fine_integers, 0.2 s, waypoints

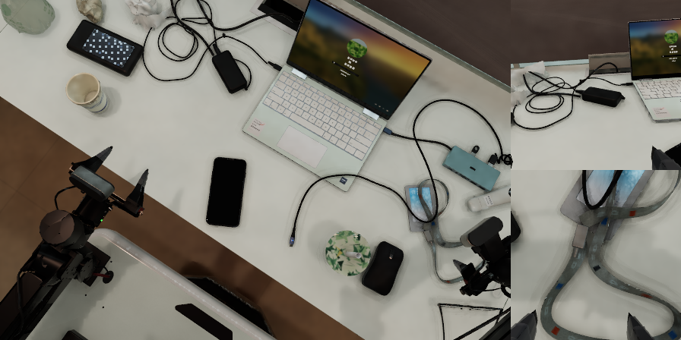R 468 -404 94, 13 40 -91, 90 -43 -6, 58. L 244 304 156, 100 1 -3, 1 -100 -5, 88. Camera 208 -34 1007, 19 12 -97, 53 -85 0
46755,-40407,9368,-23924,-14967,-4806,5802,24407,30447,15561,-22303,453,-21579,8780

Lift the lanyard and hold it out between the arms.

46872,-39307,7187,-23893,-14955,-4824,5670,24407,30446,15564,-22302,454,-21580,8780
